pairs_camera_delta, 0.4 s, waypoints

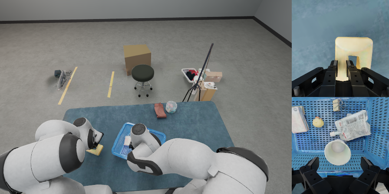R -35 366 926, 0 65 76, 95 24 -21, 85. L -371 351 1031, 0 65 76, -31 72 -62, 15. Camera 1082, 0 -64 -77

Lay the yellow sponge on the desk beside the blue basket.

R: position x=-3 y=+3 z=+3 | L: position x=-4 y=+2 z=+4 rotation rx=+0.0 ry=+0.0 rz=+0.1 grip=-15
